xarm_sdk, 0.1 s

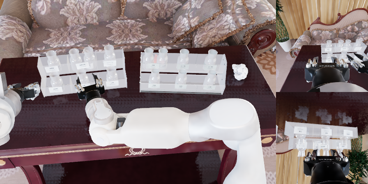R 692 160 119, 92 31 -22, -32 95 -1, 52. L 582 321 200, 85 7 -53, 8 -100 0, 53. Camera -3 -11 838, 65 -2 -76, -2 -100 1
right.set_servo_cartesian([692.1, 160.5, 118.8, -178.2, 77.3, -159.3])
right.set_gripper_position(427)
left.set_servo_cartesian([581.5, 320.5, 200.3, 179.9, -58.1, 4.9])
left.set_gripper_position(440)

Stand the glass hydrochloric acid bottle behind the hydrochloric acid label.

right.set_servo_cartesian([647.5, 152.3, 141.2, -180.5, 77.2, -160.4])
right.set_gripper_position(495)
left.set_servo_cartesian([581.6, 320.5, 200.1, 179.8, -58.1, 5.0])
left.set_gripper_position(445)
